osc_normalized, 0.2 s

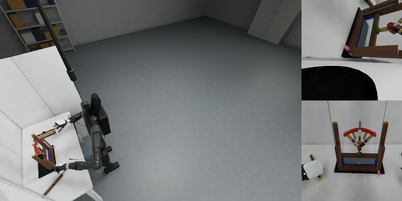R 411 -212 146, 55 63 -55, 53 24 81, 42, tips -61 121 175, -55 186 167, -41 122 106, -58 127 97, -85 124 93. L 485 281 63, 59 34 -74, 51 -86 0, 44, tips -5 120 188, -5 184 181, 5 124 115, 24 130 113, 45 130 116. Camera -29 1224 1692, -37 -59 -72, -84 53 0

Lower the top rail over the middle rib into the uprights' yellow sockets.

[0.004, -0.028, 0.011, 0.104, 0.039, -0.009, -0.04, 0.000, 0.000, 0.000, 0.000, 0.000, 0.000, 0.000, 0.000, 0.000, 0.000, 0.000, 0.000, 0.000, 0.000, 0.000, 0.043, 0.019, -0.091, 0.048, -0.023, 0.016, 0.14, 0.000, 0.000, 0.000, 0.000, 0.000, 0.000, 0.000, 0.000, 0.000, 0.000, 0.000, 0.000, 0.000, 0.000, 0.000]
